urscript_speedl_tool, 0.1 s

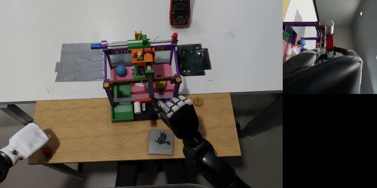R 11 651 266, -76 1 65, 0 -100 1, 17, tips -6 90 168, -6 134 176, -16 97 119, -34 98 119, -51 98 109. L -353 842 192, -22 95 21, 70 0 71, 18, tips -14 97 169, -14 142 176, 1 103 122, 22 107 121, 38 110 118. Camera 872, -3 92 40, 100 3 0

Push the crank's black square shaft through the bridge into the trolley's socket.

speedl(in_tool([-0.007, -0.001, 0.014, 0.00, 0.00, 0.00]), a=5) # right
rq_move(255) # right
set_thumb([0.000, 0.000, 0.000]) # right
set_index([0.000, 0.000, 0.000]) # right
set_middle([0.000, 0.000, 0.000]) # right
set_ring([0.000, 0.000, 0.000]) # right
set_little([0.000, 0.000, 0.000]) # right
speedl(in_tool([0.000, 0.000, 0.000, 0.00, 0.00, 0.00]), a=5) # left
rq_move(194) # left
set_thumb([0.000, 0.000, 0.000]) # left
set_index([0.000, 0.000, 0.000]) # left
set_middle([0.000, 0.000, 0.000]) # left
set_ring([0.000, 0.000, 0.000]) # left
set_little([0.000, 0.000, 0.000]) # left
